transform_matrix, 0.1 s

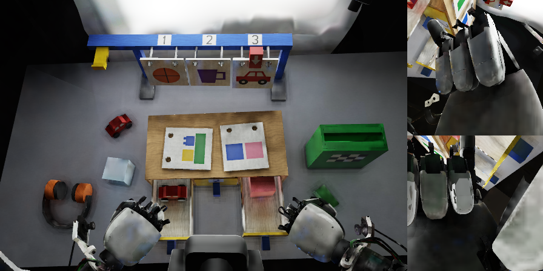R 219 -193 94, 5 13 -99, -57 -81 -13, 81, tips 36 128 71, 40 22 79, 26 76 4, 40 74 -8, 53 73 -26. L 227 184 123, 14 -30 -94, 65 -70 31, 63, tips 34 -119 73, 35 -31 76, 20 -73 12, 33 -72 -2, 47 -71 -16. Camera 145 -4 862, 35 6 -93, -1 -100 -7
right matrix: 0.824 -0.565 0.045 0.219 -0.566 -0.815 0.127 -0.193 -0.035 -0.130 -0.991 0.094; gripper: 0.081; thumb: 0.036 0.128 0.071; index: 0.040 0.022 0.079; middle: 0.026 0.076 0.004; ring: 0.040 0.074 -0.008; little: 0.053 0.073 -0.026
left matrix: 0.751 0.646 0.137 0.227 0.653 -0.696 -0.299 0.184 -0.098 0.313 -0.945 0.123; gripper: 0.063; thumb: 0.034 -0.119 0.073; index: 0.035 -0.031 0.076; middle: 0.020 -0.073 0.012; ring: 0.033 -0.072 -0.002; little: 0.047 -0.071 -0.016

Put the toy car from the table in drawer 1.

right matrix: 0.741 -0.671 0.024 0.242 -0.670 -0.737 0.088 -0.221 -0.041 -0.082 -0.996 0.083; gripper: 0.086
left matrix: 0.644 0.747 0.163 0.262 0.753 -0.583 -0.305 0.192 -0.133 0.320 -0.938 0.126; gripper: 0.068; thumb: 0.034 -0.118 0.073; index: 0.035 -0.032 0.076
